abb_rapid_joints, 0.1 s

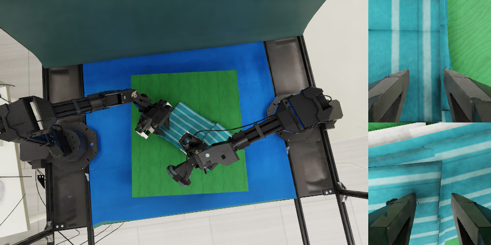R joints 18 21 -8 -13 85 -21, -82 -45 142, 26 -5 -96, 74 65 17, 27. L joints 19 3 30 -54 54 93, -4 71 126, -54 -42 -73, -70 70 12, 26. Camera -160 19 1050, 19 -3 -98, -13 -99 0
T_ROB_R: MoveAbsJ [17.5,20.8,-8.1,-13.4,84.9,-20.7], vmax, fine, tool0;
T_ROB_R: g_MoveTo 26.9;
T_ROB_L: MoveAbsJ [18.8,2.8,30.3,-53.5,53.9,93.2], vmax, fine, tool0;
T_ROB_L: g_MoveTo 26.2;

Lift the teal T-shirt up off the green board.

T_ROB_R: MoveAbsJ [17.6,21.2,-7.6,-13.4,84.1,-20.6], vmax, fine, tool0;
T_ROB_R: g_MoveTo 26.2;
T_ROB_L: MoveAbsJ [18.3,3.7,30.9,-52.6,54.1,92.9], vmax, fine, tool0;
T_ROB_L: g_MoveTo 26.1;
